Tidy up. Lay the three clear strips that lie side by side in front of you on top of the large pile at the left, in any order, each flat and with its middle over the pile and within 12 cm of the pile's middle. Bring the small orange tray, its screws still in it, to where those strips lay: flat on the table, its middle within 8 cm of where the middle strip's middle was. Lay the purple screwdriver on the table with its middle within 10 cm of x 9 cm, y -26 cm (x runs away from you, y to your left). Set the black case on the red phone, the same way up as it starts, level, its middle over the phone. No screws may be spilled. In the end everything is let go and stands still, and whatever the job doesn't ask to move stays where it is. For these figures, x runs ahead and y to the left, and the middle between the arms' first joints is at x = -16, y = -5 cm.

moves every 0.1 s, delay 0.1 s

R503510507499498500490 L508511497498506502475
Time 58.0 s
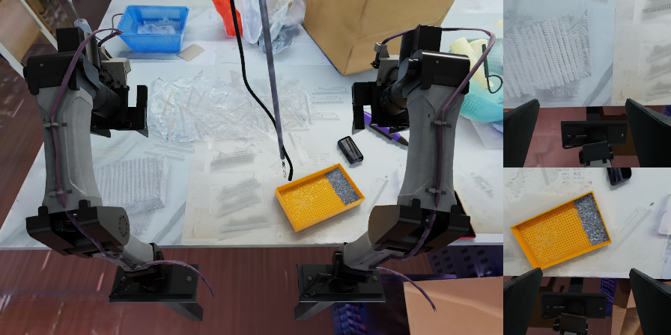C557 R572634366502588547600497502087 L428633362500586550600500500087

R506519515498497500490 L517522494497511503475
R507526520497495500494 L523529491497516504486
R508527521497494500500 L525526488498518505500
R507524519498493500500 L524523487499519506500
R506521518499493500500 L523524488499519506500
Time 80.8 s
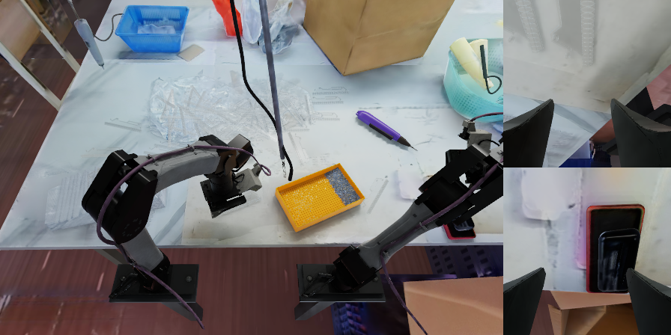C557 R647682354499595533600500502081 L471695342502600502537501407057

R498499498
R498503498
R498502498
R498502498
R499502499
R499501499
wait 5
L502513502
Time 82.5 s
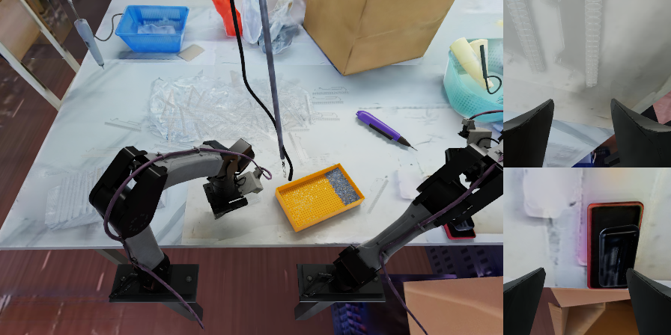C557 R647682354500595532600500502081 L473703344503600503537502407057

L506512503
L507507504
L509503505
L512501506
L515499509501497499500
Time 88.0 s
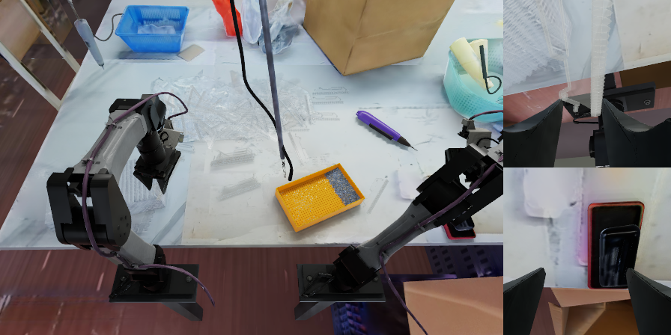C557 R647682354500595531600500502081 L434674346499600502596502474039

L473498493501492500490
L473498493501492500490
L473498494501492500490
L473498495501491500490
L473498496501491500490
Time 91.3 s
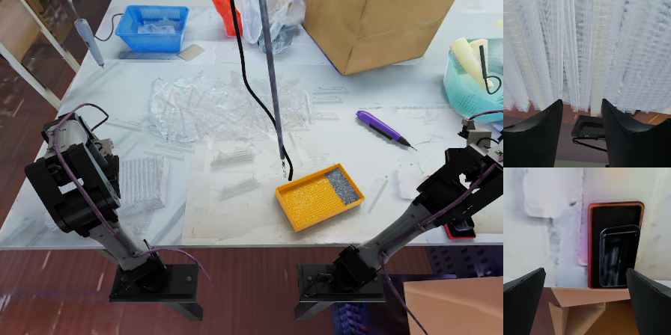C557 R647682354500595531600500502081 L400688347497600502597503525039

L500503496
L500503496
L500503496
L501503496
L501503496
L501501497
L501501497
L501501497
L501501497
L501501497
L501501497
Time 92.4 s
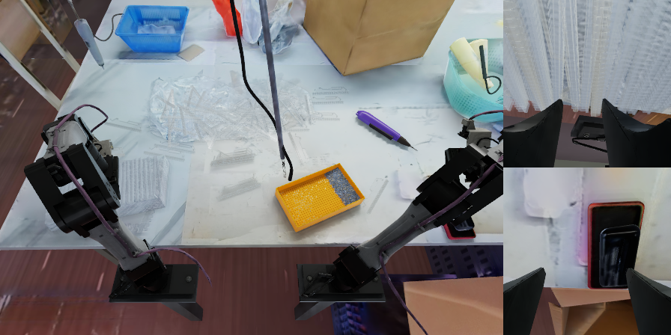C557 R647682354500595531600500502081 L400688347497600502597502526039

L501501497
L501501497
L501501498
L501501498
L501501498
R500500500500500500460 L501500498499500500523
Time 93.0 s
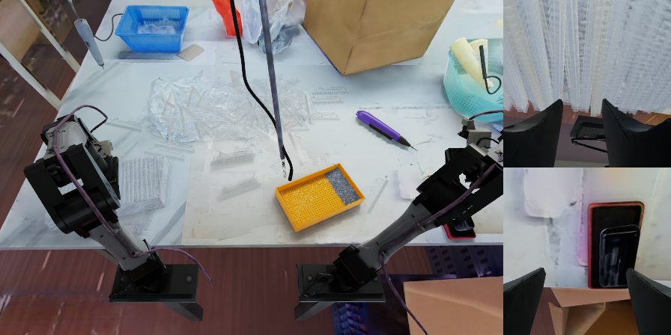C557 R647682354500595531600500502081 L400688346497600502596502526039

R500500500500500500460 L501500498499500500523
R485500503498505501473 L502487499499503500521
R471500506497510502493 L502472501500505500500
R474499506497510501500 L499471505502505502500
R473498506497513501500 L503471514506511504500
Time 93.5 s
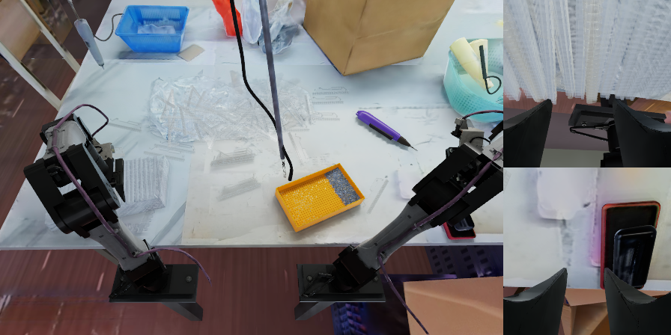C557 R639682356499596529600502497036 L401685344500600497597500525061

R471501504496516501500 L513471514505516503500
R476502502496514501500 L512474513505515503500
R475501504496514501500 L515480515506514503500
R474501504496516501500 L520485514505514503500
R470502505496517501500 L526487513504515502500
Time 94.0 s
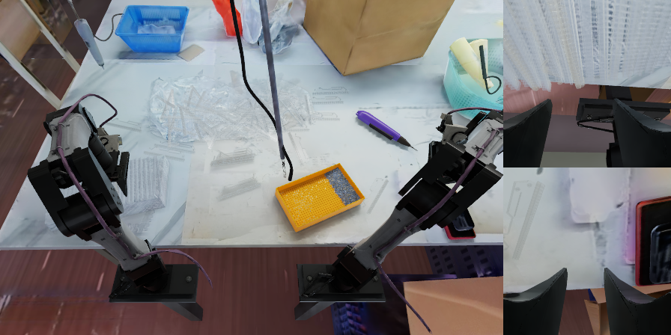C557 R627682358501597525598503483036 L407680346499600500600501509061

R471501506496517501500 L528489511503514502500
R474501504496517501500 L528491509503513502500
R476502504496516501500 L529493507502513501500
R478502504496515501500 L529494505501512501500
R479502504496514500500 L529494505501511501500
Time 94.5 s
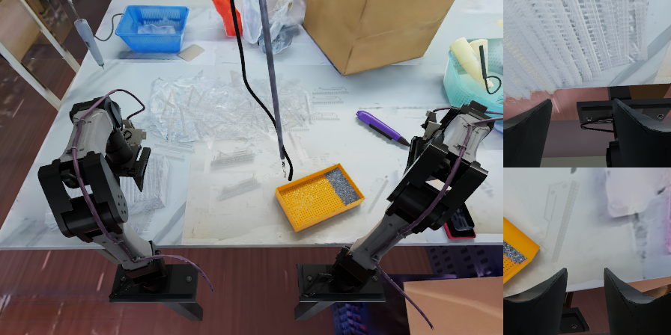C557 R614681360502598520594505467036 L418678350499600502599501489061

R480502503496514500500 L529494504501511501500
R480502503497514500500 L529494504502511501500
R481502503497513500500 L529494504502510501500
R482501503497513500500 L529494504502510501500
R482502503496512500500 L529495504501510501500
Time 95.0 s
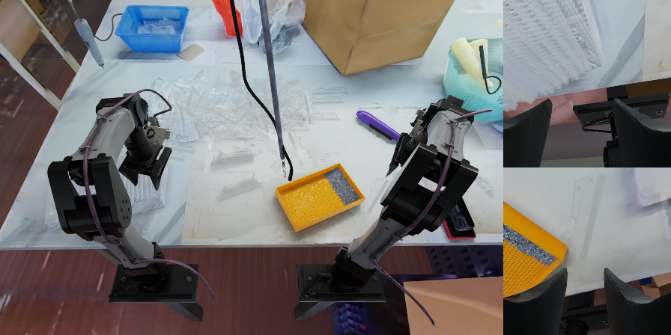C557 R604681363503598517589505455036 L429678352499600502596501473061

R482502502496512500500 L529495505501510500500
R482503501496512501500 L529495506501511500500
R482502500496512500500 L529494507502511500500
R482502500496512500500 L531495509502511500500
R482502501496511500500 L532495511502511500500
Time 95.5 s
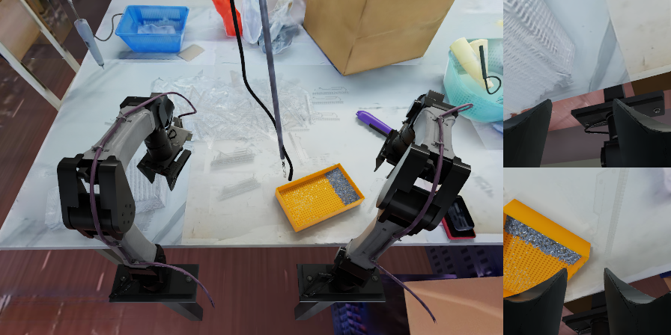C557 R596681365503599514583505445036 L440678353499600502591502458061

R482502501496511500500 L533495512501511500500
R482503501495512500500 L534495512501512500500
R482502501495512500500 L535495512502512500500
R482502502496512500500 L536496511502513500500
R482502503496512500500 L538496511502513500500
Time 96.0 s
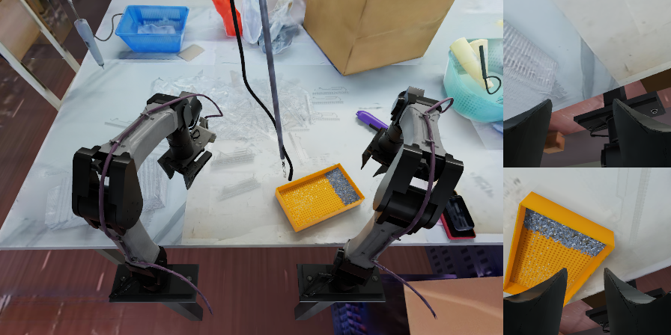C557 R587681366502599510577505436036 L453679355500600502582501442061

R481502503496512500500 L539496510502514500500
R480502504496513500500 L540497510502514500500
R480502505496513499500 L541497511502515500500
R479502506496514499500 L544498511501516500500
R478503507496514499500 L546498511501518500500
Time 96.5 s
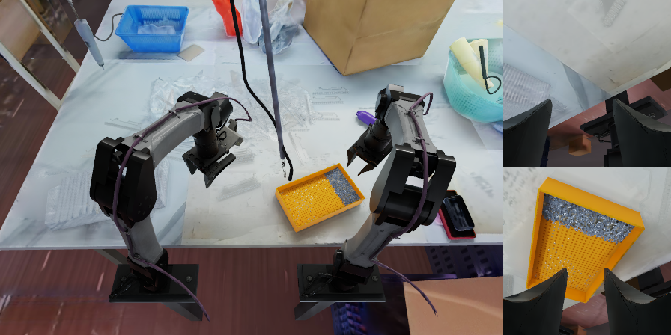C557 R576681367501600506568504427036 L468679358500600502569502428061

R477503508496515500500 L547499510502519500500
R477503509496515500500 L548500510502520499500
R485503509496513499500 L536499508502515499500
R483505512496514499500 L534506509501517500500
R480506514496515500500 L534511510501519500500
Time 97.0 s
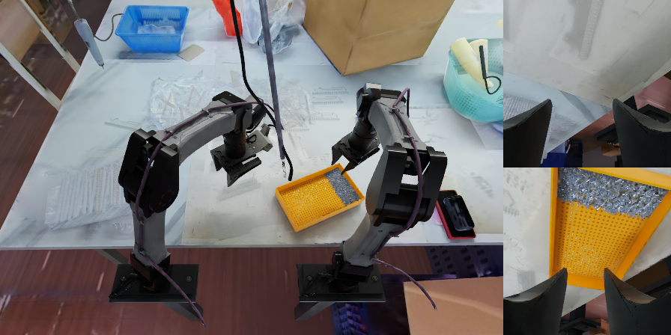C557 R566681368499600502557502418036 L483681361500600502552501415061

R482507513496513499500 L532512509501518500500
R488513513497512499500 L524516509502514499500
R494517514498510499500 L518515510503509498500
R497519512497508499500 L513515508502506499500
R498521510497506499500 L510517503500505501500
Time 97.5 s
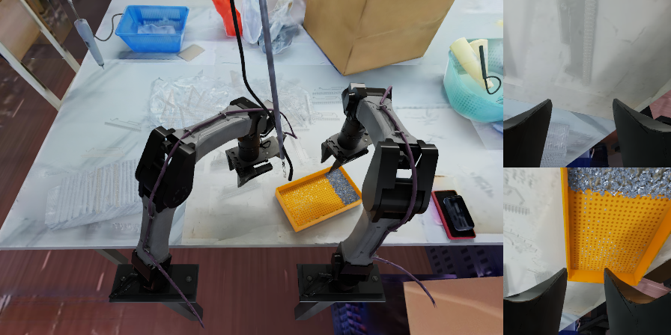C557 R560684371499600500547500411036 L490687364503600503539502408061

R498520507496504499500 L508518501499504502500
R498520505496503499500 L507516500499504502500
R499520504496503499500 L507514499499503501500
R499519503496503499500 L507513499499503501500
R499519503496502500500 L507513499499503501500
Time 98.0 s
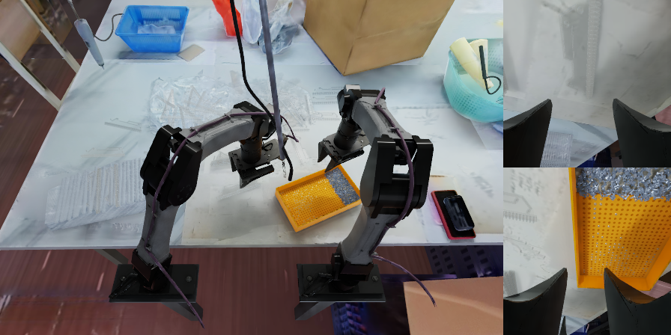C557 R559687373498600499543500410036 L492692365502600503538502408061

R499519503496502500500 L507514499499504501500
R499518502496501500500 L506511498499504501500
R500515501496501499500 L506508497499503502500
R500514501496501499500 L506506497499503501500
R501513501496501499500 L506506498
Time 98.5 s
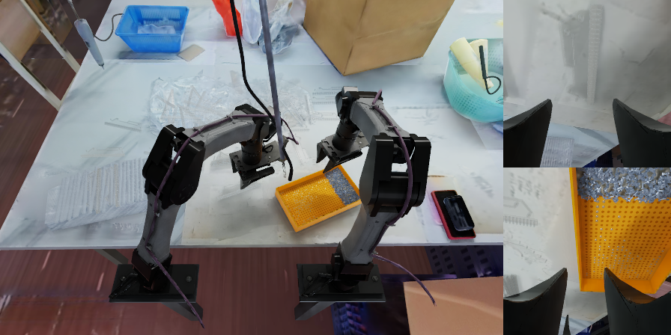C557 R558689373498600499542500409036 L492694366502600503537502407061

R501513501496500499500 L506505498
R501513501497500499500 L505505498
R501512501497500499500 L505505498
R501512500497500499500 L505505498
R502512500497500499500 L506505498
R502512500497500499500 L505505498
R502511501497500499500 L505504498
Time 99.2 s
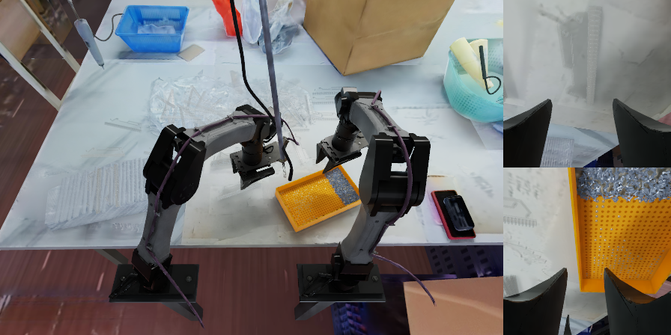C557 R558689373498600499541499409036 L492695365502600502537502407061

R502511501497500499500 L504503499
R502511501497500499500 L504503499
R502511501497500499500 L504503499
R502511501497500499500 L504502499
R502509501 L504503499
R502506501 L504502499
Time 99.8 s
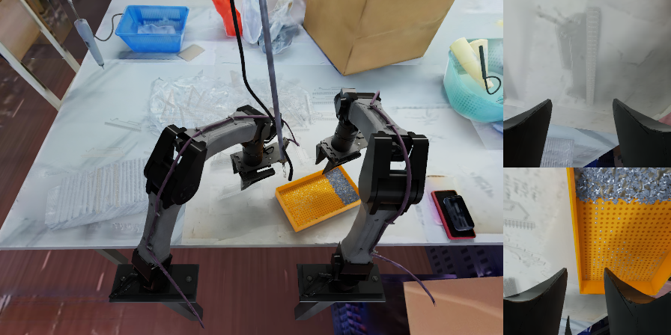C557 R558691373498600496541497409036 L492695365502600502536501407061

R502503501 L504501499
R501502501 L503501500
R502502501 L503501500
R502502501 L503501500
R502502501 L503501500
R501502501 L503501500
R502502501 L503501500
R502501501 L503500501
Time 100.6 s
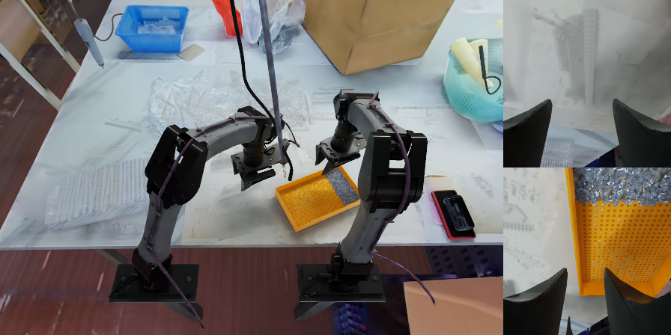C557 R558692373498600496541497409036 L493695365501600502535501406061

L502499501
L502499502
L502498502
L502498502
L502498502
L502498502
L502498502
L502498502
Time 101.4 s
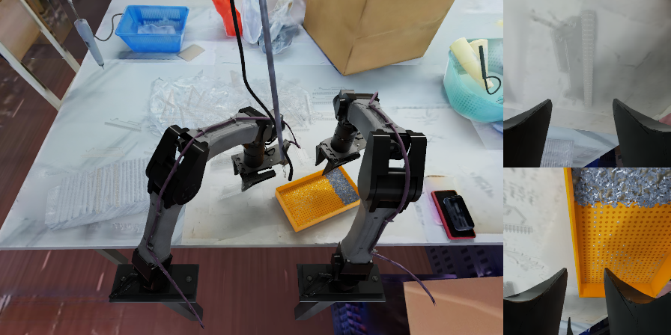C557 R558692373499600496541496409036 L493696365501600501535501406061

R500506503 L502505502
R499514504 L502511503
R499519503 L500516502
R498522499 L497519498
R498521498 L494520495498500503500
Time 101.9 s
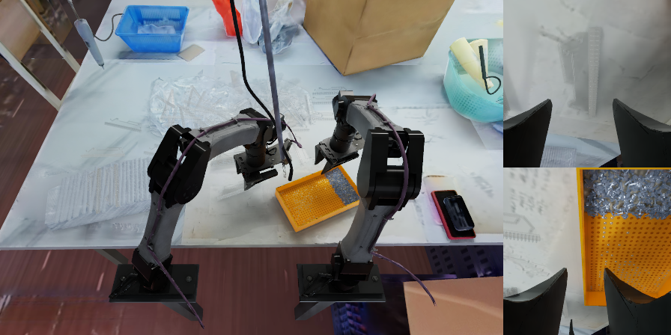C557 R558697376499600498541498409036 L495699367504600504535503406061

R498519497 L493519495498500503500
R498516496 L494516495498500502500
R498513496 L494514496
R498512497 L494513496
R498512497 L493513495498499502500
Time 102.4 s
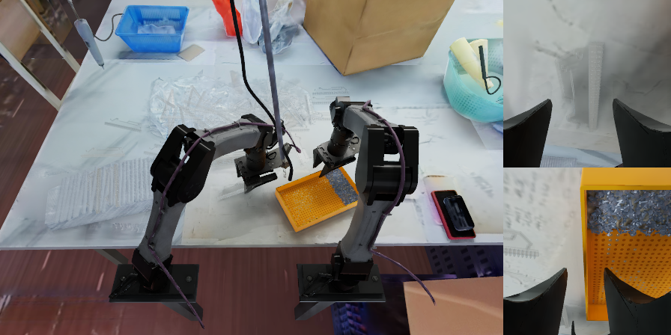C557 R558702377499600498541498409036 L495704367503600504535503406061

R498512496 L493513495498499503500
R498512495 L493512495498499503500
R498509495 L493510496498499502500
R498506495 L493507495
R498504495 L493505496
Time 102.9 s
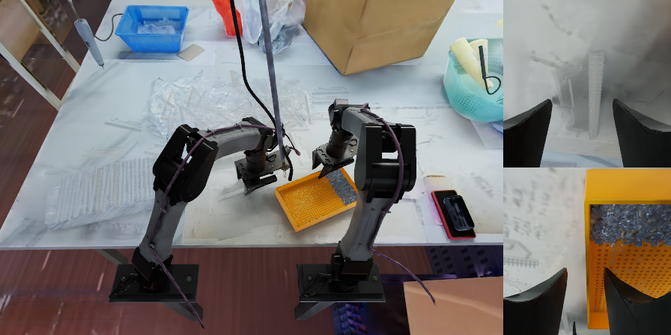C557 R558705378499600497541498409036 L495706367503600504535502406061

R498503495 L493505496
R498503495 L493505496
R498503495 L493505496
R498503495 L493505496
R498503495 L493505496
R499503496 L493505496
R499502498 L495503496
L497501498
L498501498
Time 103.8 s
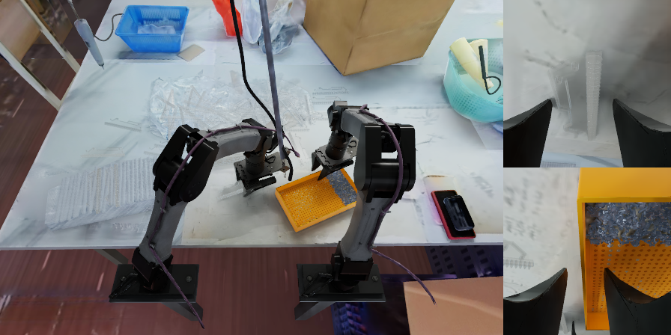C557 R558706376499600496541497409036 L494707366502600503535502406061

L498501498
R500500499500499500464 L498500498500500501460
R500500499500499500464 L497499498500500501460
R500500500500500500485 L498499498499500501460
R500499499 L498499498499499500461
L498499499499500500461
